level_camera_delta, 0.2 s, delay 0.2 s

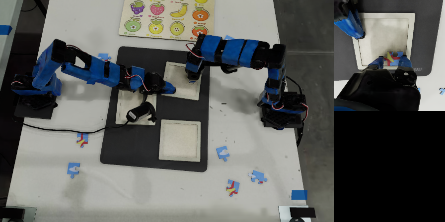R 86 655 344, 1 100 0, 15 0 99, 36. L 30 652 300, 88 48 2, -48 88 -1, 2. Camera 681, 2 94 33, 100 -2 0

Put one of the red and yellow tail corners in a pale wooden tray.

R499502501500500500494 L492514499500500500499
